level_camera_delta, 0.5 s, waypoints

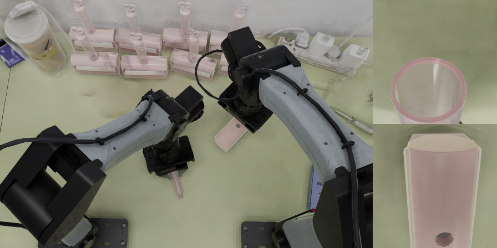R 122 715 216, -1 100 -1, 73 0 -69, 52. L -29 789 96, 12 91 -39, 96 -1 27, 19. Camera 812, 0 96 26, 100 0 0

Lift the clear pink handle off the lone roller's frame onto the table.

R500500500500500500501 L496499496498499502495
